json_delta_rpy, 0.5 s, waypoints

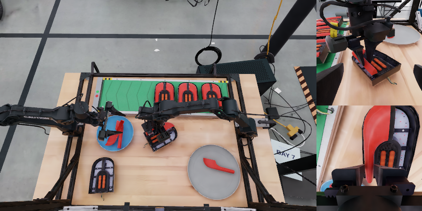R -2 30 76, -8 23 -97, -88 -48 -4, 18. L -11 177 187, -9 -96 -27, -100 9 -1, 79. Camera -299 3 1034, 41 1 -91, 1 -100 0

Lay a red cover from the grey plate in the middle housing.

{"right": {"position": {"x": -1.0, "y": 1.1, "z": -11.9}, "rotation": {"roll": -0.2, "pitch": 0.0, "yaw": -0.2}, "grip": 0.17}, "left": {"position": {"x": 0.0, "y": -0.2, "z": 0.3}, "grip": 1.00}}
